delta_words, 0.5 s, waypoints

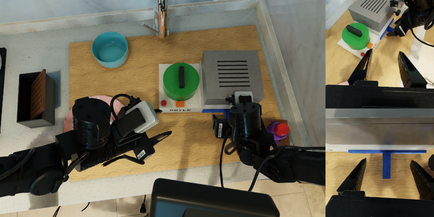R 192 650 172, 1 78 62, 100 -1 -1, 80. L -4 502 122, 76 49 42, 48 0 -88, 45. Camera 702, 0 95 30, 100 0 0

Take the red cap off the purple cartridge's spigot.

R right 54 up 78 near 69 tipaway 1 cw 8 tipright 2 open 1 L right 0 open 1
